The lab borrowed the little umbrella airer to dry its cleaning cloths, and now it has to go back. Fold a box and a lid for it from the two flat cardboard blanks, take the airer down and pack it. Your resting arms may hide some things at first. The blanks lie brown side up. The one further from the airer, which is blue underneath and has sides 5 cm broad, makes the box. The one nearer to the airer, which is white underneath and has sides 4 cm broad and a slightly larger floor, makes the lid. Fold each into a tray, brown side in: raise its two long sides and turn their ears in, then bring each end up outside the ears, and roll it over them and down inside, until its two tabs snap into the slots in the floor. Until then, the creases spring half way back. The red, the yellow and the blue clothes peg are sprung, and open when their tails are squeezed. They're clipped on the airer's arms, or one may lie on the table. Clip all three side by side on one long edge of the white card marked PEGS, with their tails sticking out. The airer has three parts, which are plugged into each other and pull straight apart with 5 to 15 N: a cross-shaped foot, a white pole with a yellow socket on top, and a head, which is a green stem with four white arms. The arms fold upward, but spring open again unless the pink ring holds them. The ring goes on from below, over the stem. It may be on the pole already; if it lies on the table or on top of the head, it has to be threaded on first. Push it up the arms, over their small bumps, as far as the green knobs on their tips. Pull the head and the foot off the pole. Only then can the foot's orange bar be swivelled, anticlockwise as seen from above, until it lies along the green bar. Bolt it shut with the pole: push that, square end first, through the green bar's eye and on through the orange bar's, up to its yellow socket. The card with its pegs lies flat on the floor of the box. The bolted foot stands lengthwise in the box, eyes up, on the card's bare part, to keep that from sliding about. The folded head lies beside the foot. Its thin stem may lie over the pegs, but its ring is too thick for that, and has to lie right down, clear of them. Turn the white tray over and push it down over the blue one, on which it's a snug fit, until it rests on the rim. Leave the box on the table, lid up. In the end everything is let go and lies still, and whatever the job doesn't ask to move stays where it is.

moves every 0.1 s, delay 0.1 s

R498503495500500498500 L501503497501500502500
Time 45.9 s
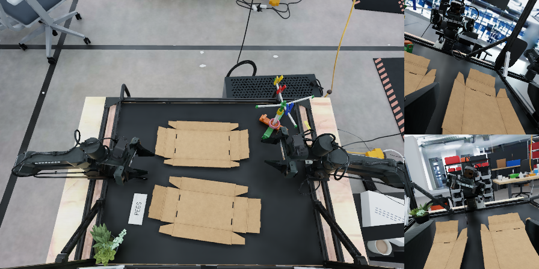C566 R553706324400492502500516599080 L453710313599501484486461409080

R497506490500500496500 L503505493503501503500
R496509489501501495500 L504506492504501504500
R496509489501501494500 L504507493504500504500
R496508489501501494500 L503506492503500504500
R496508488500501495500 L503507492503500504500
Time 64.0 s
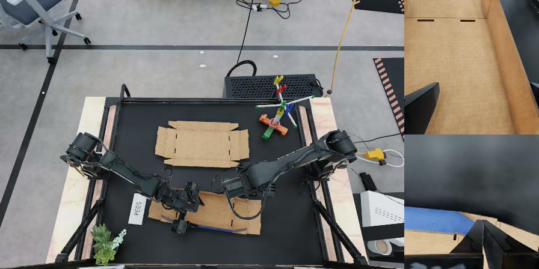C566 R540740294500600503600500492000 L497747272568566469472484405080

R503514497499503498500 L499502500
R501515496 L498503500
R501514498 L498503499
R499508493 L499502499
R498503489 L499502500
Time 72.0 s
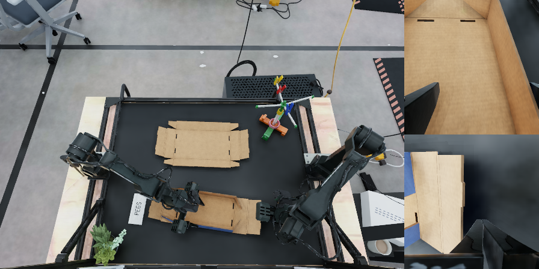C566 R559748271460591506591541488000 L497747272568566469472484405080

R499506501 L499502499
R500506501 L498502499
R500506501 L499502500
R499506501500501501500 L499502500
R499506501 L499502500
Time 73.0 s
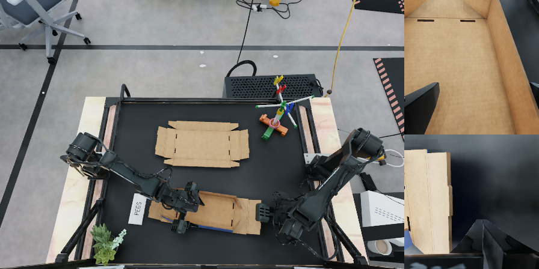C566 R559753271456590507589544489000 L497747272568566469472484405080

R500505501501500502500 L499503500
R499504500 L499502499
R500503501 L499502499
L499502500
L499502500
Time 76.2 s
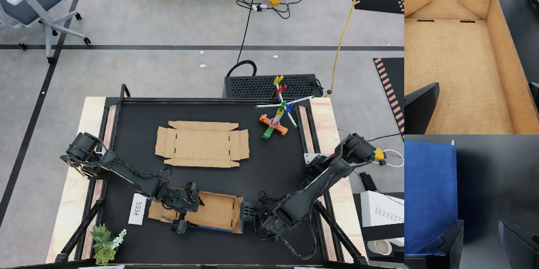C566 R543749272453588509587548487034 L497747272568566469472484405080

R488491502500500500506 L499502500
R487491502 L499502500
R487492501 L499502500
R491494501 L499502500
R491497501 L499502500
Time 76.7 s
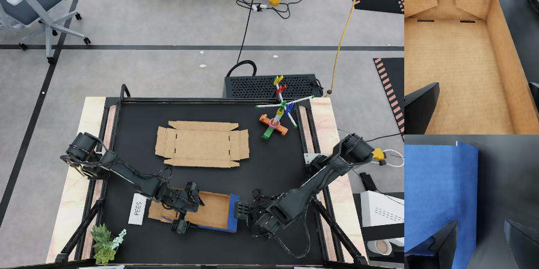C566 R538746273452587509587548487041 L497747272568566469472484405080

R488498502
R485498503 L499502500
R488498502 L499502500
R488499502499500495493 L499502500
R488500502498500490493 L499502500
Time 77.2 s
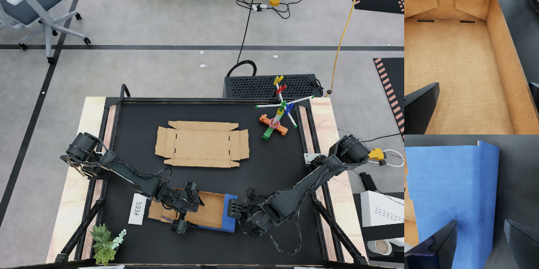C566 R531744274453588508587548487041 L497747272568566469472484405080

R489499501498500491500 L499502500
R495500501499500496500 L499502500
L499502500
L498496498
L498490496
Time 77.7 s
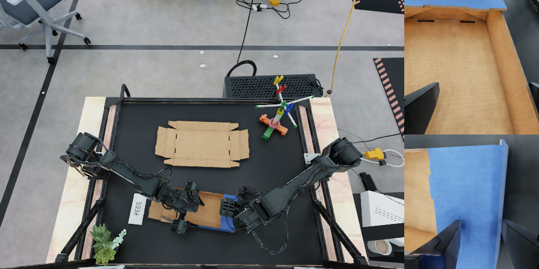C566 R528744274461592507591539486036 L497747272568566469472484405080

L498490496
L496488497
L493487498
L492486498
L491486498
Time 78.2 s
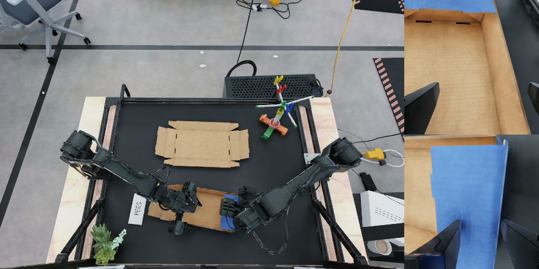C566 R528744274461592507591539486036 L494743270567568468472483405080

L491486499
L491486499
L491486498
L493489498
L493492498498494503491
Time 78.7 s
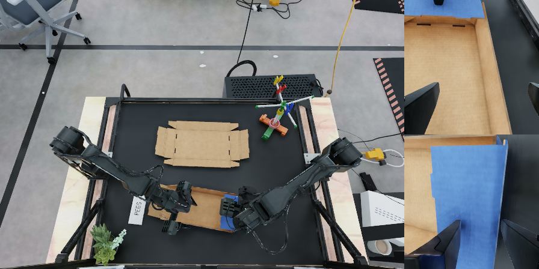C566 R528744274461592506591539486036 L490738270567567469472483405080

L491494497497488507491
R500504499499500492500 L492494497496484509484
R500509500498500484500 L493495497495483509488
R501512500497499480495 L493496497495483509483
R502515500497499479495 L492497496496483509489
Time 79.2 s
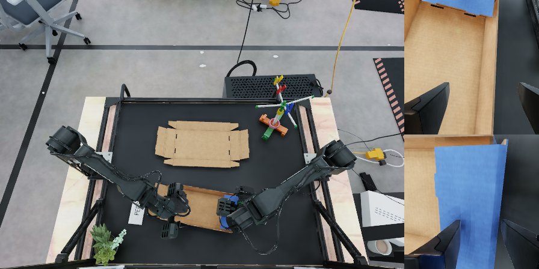C566 R528745274471596505594530485036 L486735269564574479494478403062

R502516499497500480490 L492498496496484509483
R502516499497500481492 L493498497496484509488
R502511499498500488495 L496498497497490506493
R503504499500499495491 L496497497497490506489
R502501499500499500491 L494498496496487508490
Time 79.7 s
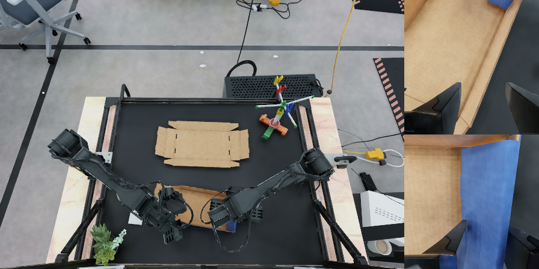C566 R530752274502600500599498484024 L482735268556583492525474407038

R502500500500500500487 L492498496496483509483
R503500500500500500491 L491499496496483509489
R503500499500500500485 L491499496496484509484
R502500499500500500487 L492499496496483509489
R501500499500500500493 L491500496496483510485
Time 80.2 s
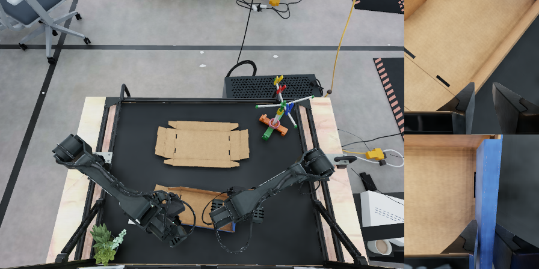C566 R531752274503600500599497485008 L478736267543590501554475419013

R500499500500500500492 L491500496495484510491
R500500500500500500492 L490501496495484510500
L489502496496484509500
L493500497497490505500
R500500500500500497492 L494500497497491505500
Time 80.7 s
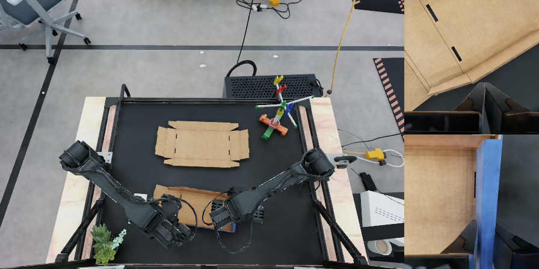C566 R531752274503600500599497485008 L472737266527596506578482440000

R499500500499500494492 L492502497497490506500
R499500500499500494492 L492502498497490506500
R500500500499500496492 L493501497497490505500
R501501499 L495501497497491505500
R501501500 L494501498498492505500
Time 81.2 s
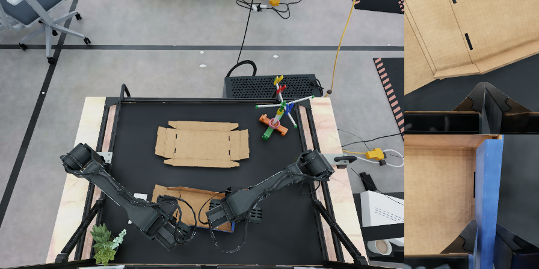C566 R530751274508600499598492484009 L469738265517598506588488454000

R501502500 L495501498498493504500
R501502500 L496500497498493503500
L496500497498493503500
L496500498498494503500
L495501498498494504500
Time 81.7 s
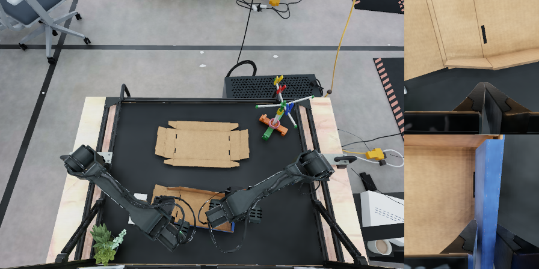C566 R530752274508600499598492484009 L466739265509599505594493467000

L496501498498494503500
L497500499498496502500
L497500498498496502500
L496500498498495503500
L496500498498494504500
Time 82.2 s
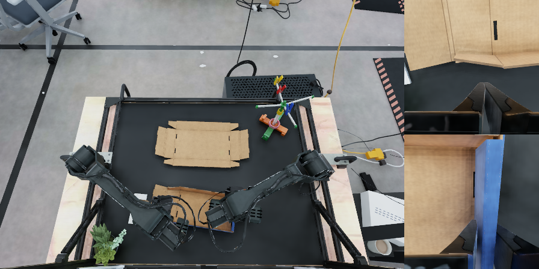C566 R530752274508600499598492484009 L464740265504600503597497475000

L496501498498493503500
L496501498498494503500
L496500499499496503500
L498499498
L501498498
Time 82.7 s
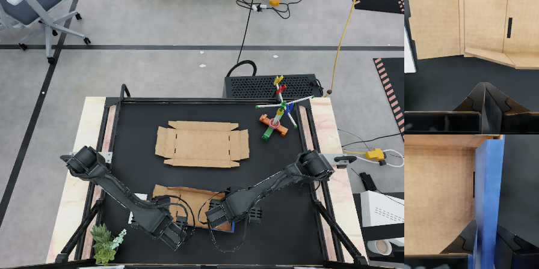C566 R530752274508600499598491484009 L462741264498600501599503485000

L501498499
L501498499
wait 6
L500506499
L501512499500499499500
L501515499
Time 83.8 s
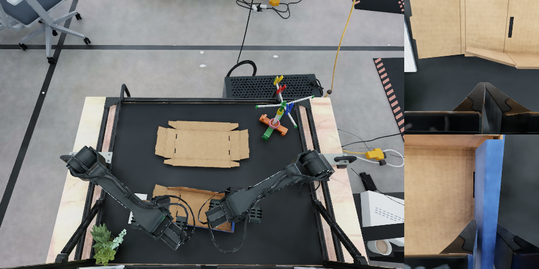C566 R530752274509600499598491484009 L462742264498600501599503485000

L501512499
L501508505
L501506512
L501506514
L503503513
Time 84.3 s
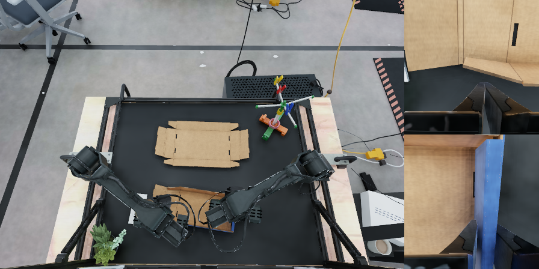C566 R530752274509600499598491484009 L462747266498600501599502486000

L505501513
L507500513500499499500
L506501511
L508501509
L511501508
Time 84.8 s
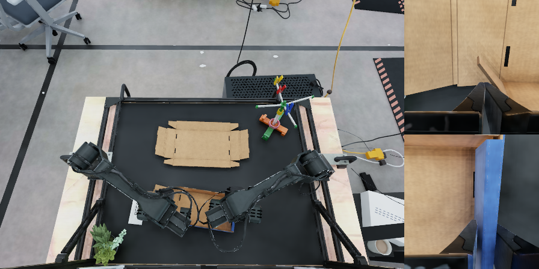C566 R530752274509600499598491484009 L465747272499600501599501487000

L513500507
L511500506
L504496506
L497491506
L494488507
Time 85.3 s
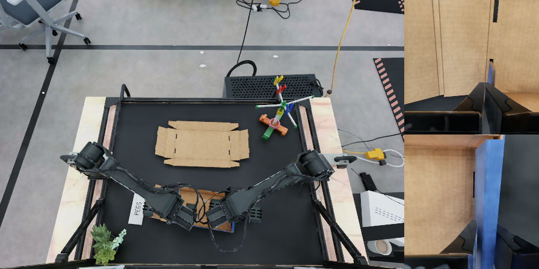C566 R530752274509600499598491484009 L469746275499600500599501487000

L495488508
L496488508
L496491506
L498495509
L499500513
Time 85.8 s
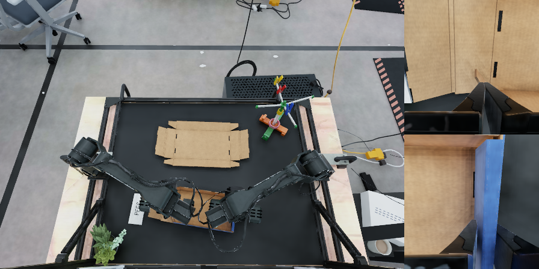C566 R530752274509600499598491484009 L467740278499600500599501487000

L500501515
L500501515
L500501515
L501501515
L501500515
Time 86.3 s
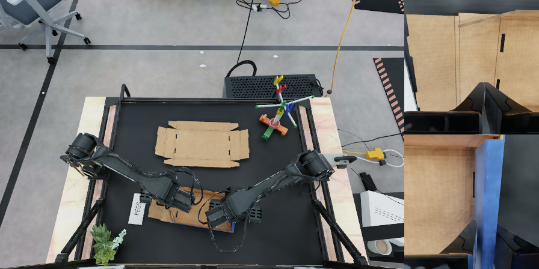C566 R530752274509600499598491484009 L467740286499600501599502487000

L500501509
L500501509
L500501512
L500500515
L500501515
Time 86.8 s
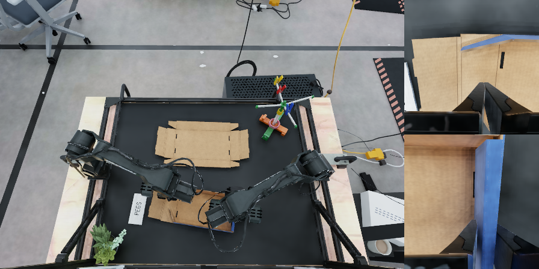C566 R530752274509600499598491484009 L468740291498600500599502487000

L500501515
L500501515
L500501515
L500500509
L500503509
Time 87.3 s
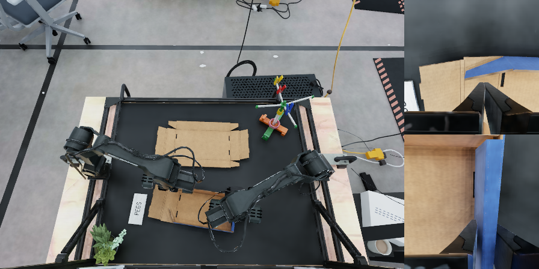C566 R530752274509600499598491484009 L468740299498600500599502487000

L500506510
L500508514
L500507513
L500505509
L499507501
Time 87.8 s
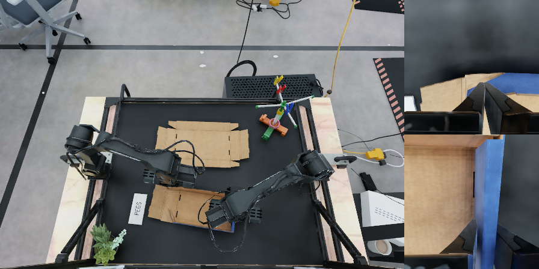C566 R530752274509600499598491484009 L468743304498600500599502487000

L498510494
L498513491
L498509494
L499503492
L501500488
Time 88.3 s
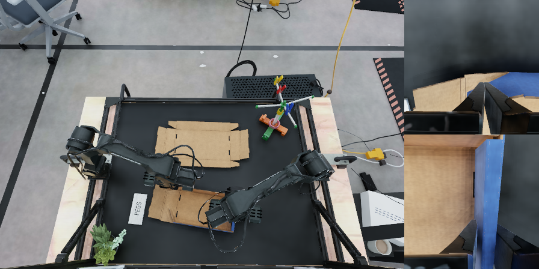C566 R530752274509600499598491484009 L467747302499600500599501486000

L501500484
L501500485
L500500491
L504501493
L508501492
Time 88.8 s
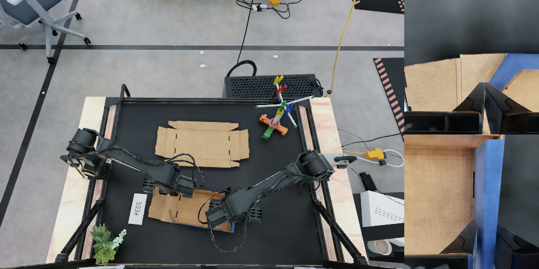C566 R530752274509600499598491484009 L468747296499600500599501486000

L510500490
L510500490
L507500493
L499496498
L493491501500500499500
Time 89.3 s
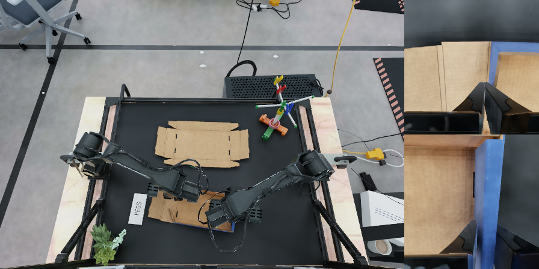C566 R530752274509600499598491484009 L472747292499600500599501486000

L490488501500500498500
L490488501
L490489501500500499500
L492490501500501498500
L490495500499500496500
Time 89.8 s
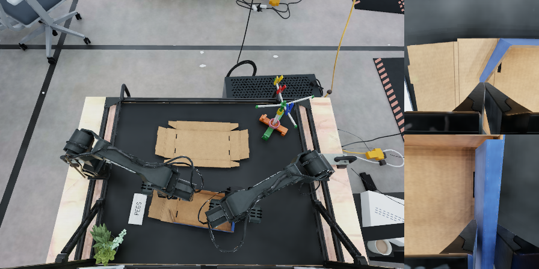C566 R530752274509600499598491484009 L468741292502600500599498486000

L487499498499500495500
L485501497499500495500
L486501496500500494500
L486501497500500494500
L486500497499500495500
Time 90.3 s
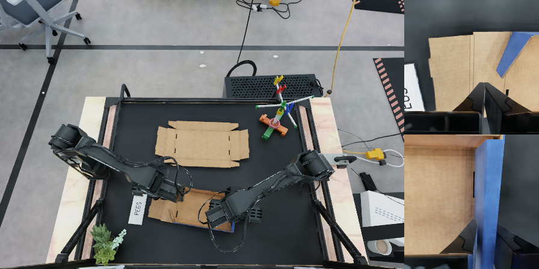C566 R530752274509600499598491484009 L461740291511599499598489486000

L486500498499500495500
L485501498499500494500
L485501497499500494500
L486500497499500494500
L486500497500499494500
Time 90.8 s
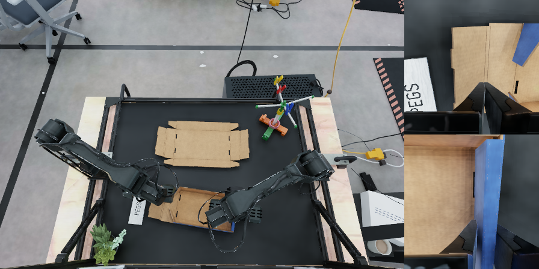C566 R530752274509600499598491484009 L454740289521598497597479486000

L486500497500500494500
L486502497499500494500
L487504498499500494500
L486505497499499494500
L486505497499499494500
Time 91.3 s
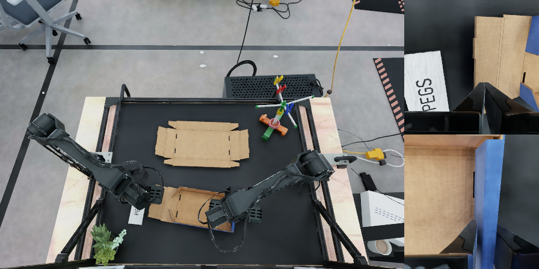C566 R530752274509600499598491484009 L447740288531595496594468486000

L488505498499500494500
L495508499500500496500
L500513500500500497500
L501515500500500497500
L501516500500500497500
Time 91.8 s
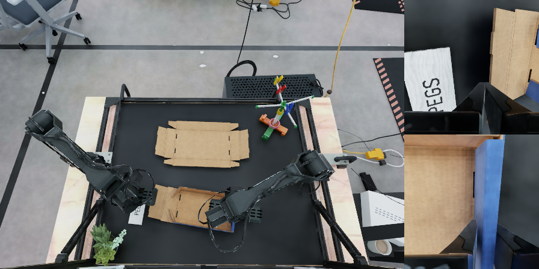C566 R530752274509600499598491484009 L444743287539592495591461487000

L500511500
L501511500499500498500
L501513500499500497500
L501516501
L501516501500500497500
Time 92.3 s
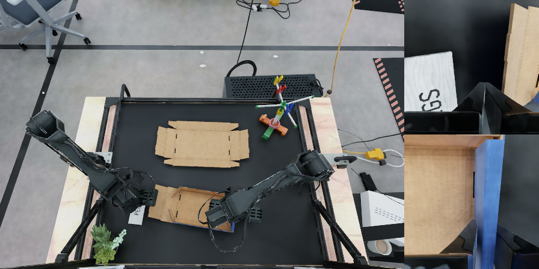C566 R530752274509600499598491484009 L445751287544590494589456488000

L501511500
L506502499
L511496499500500498500
L514494498
L513494498500500498500
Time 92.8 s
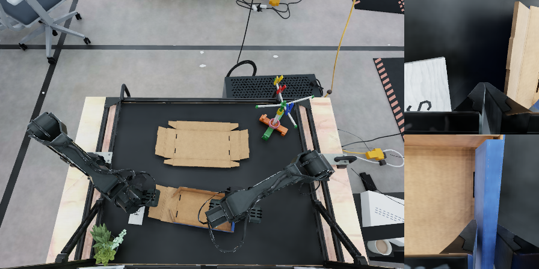C566 R530752274509600499598491484009 L448753287547588494587453488000

L514493498500500498500
L513497498
L514500498
L515501498
L515501498
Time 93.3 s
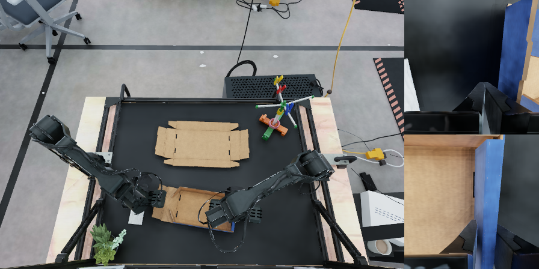C566 R530752274509600499598491484009 L455751286548587494587451488000

L512501498
L510497498500501499515
L510493498500500499515
L507493499500500500532
L504494500500500500521
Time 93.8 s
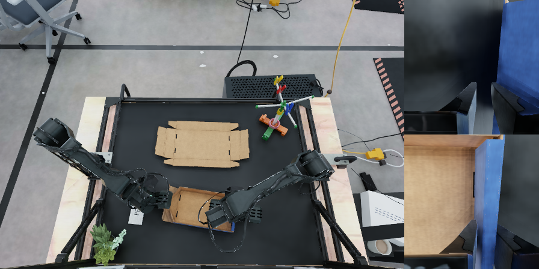C566 R530752274509600499598491484009 L460750285549587494586451488018

L506493499500500500521
L510490499500500500511
L507493499500500500506
L507494499
L509493498
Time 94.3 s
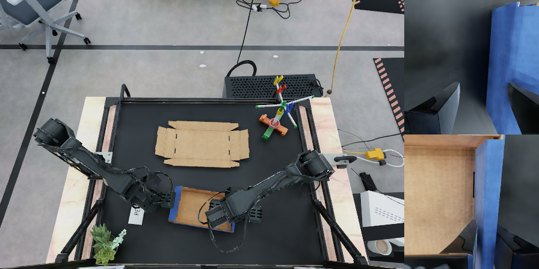C566 R530752274509600499598491484009 L463747284549587494586451488043

L512491498
L509494499
L509497499
L512499499
L515499498
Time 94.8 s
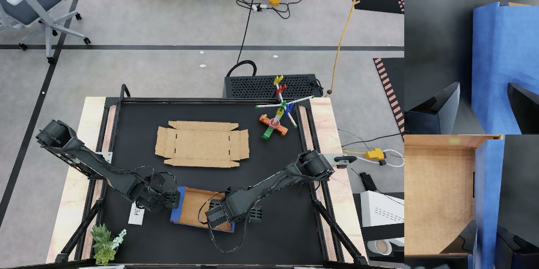C566 R530752274509600499598491484009 L469744283549587494586451488043

L512499498
L511500499501500505493
L512501499502500510493
L510501499502501509495
L504502499501501505500
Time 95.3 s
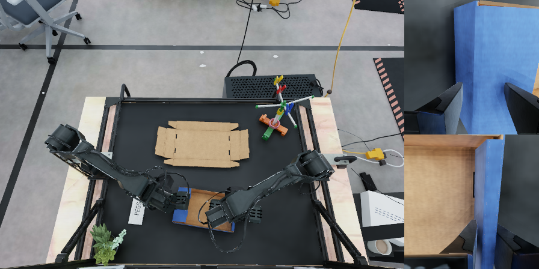C566 R530752274509600499598491484009 L475743283542591495590458488037

hold
R501499500501500502514
R500499500501500504500
R501499499501499505510 L500505501501500508500
R500498499501499505500 L500509501502500516500
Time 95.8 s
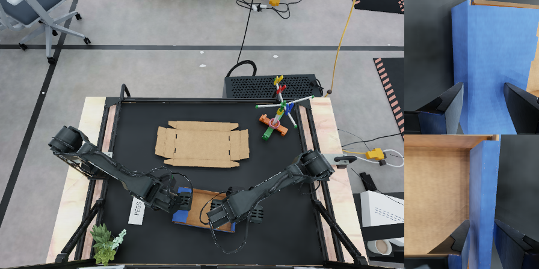C566 R532752274507600500599493485020 L476744282539592495591461487036

R499493499501499507500 L500509500502500516495
R499489500501500508500 L498509499502500513495
R499488500501500508500 L499508500501500510500
R499490500501500507500 L499507500501500509500
R499493500500500506500 L500505500501500506500
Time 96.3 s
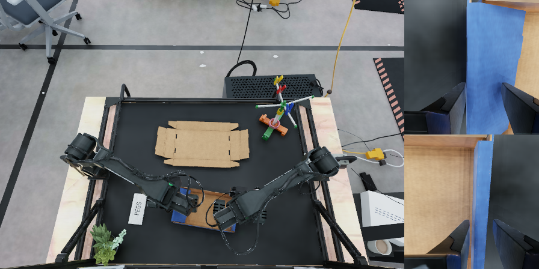C566 R532749274497600502599503486021 L476748283516599498598483487032

R499493500500500505500 L499504500501500505493
R499492500500500505500 L499504500501500505493
R499491501501500505500 L499504501501500505495
R499493500501501505500 L499504501501500504500
R499493500501501505500 L498504500500500504500
